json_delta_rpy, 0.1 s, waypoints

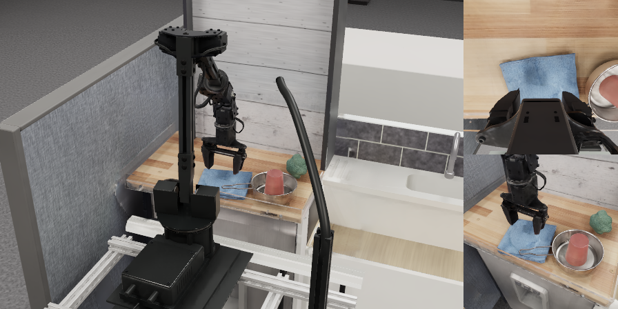R 257 47 48, 0 1 -100, 2 -100 -1, 56. Camera -762 -407 678, 81 34 -48, 39 -92 0

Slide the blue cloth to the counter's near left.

{"arm": {"position": {"x": -1.5, "y": 0.3, "z": -3.2}, "rotation": {"roll": -0.2, "pitch": 0.4, "yaw": 0.2}}}
